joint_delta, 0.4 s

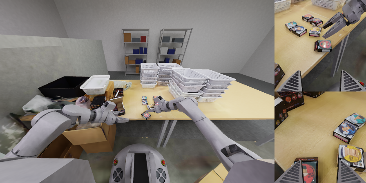R joints -61 -30 -15 -115 10 -65 32, 440 -102 80, 53 46 -71, 66 -75 0, 70. L joints 93 40 -14 -148 -22 65 -38, 276 123 168, 51 -57 -64, -75 -67 0, 77. Base. Camera -116 24 652, 84 0 -54, 1 -100 0

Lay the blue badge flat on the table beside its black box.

R500500500500500500500499 L500500500500500500500502 B519500500
